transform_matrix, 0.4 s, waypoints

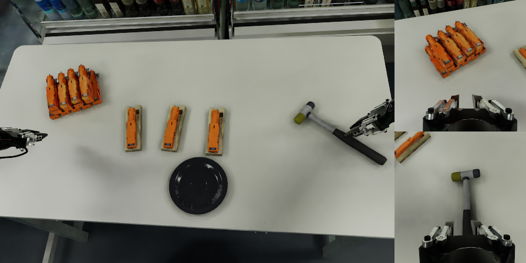R 538 -458 54, 3 52 -85, 74 -58 -33, 34. L 516 350 92, 51 -14 -85, -26 -97 0, 26. Camera 154 -205 872, 42 15 -90, 6 -99 -13
right matrix: 0.669 0.743 0.033 0.538 0.623 -0.584 0.520 -0.458 0.405 -0.327 -0.854 0.054; gripper: 0.034
left matrix: 0.821 -0.262 0.508 0.516 -0.223 -0.965 -0.136 0.350 0.526 -0.001 -0.851 0.092; gripper: 0.026

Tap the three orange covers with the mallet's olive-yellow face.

right matrix: 0.681 0.732 0.037 0.549 0.613 -0.596 0.519 -0.444 0.401 -0.331 -0.854 0.016; gripper: 0.035
left matrix: 0.821 -0.262 0.508 0.516 -0.224 -0.965 -0.136 0.350 0.526 -0.002 -0.850 0.092
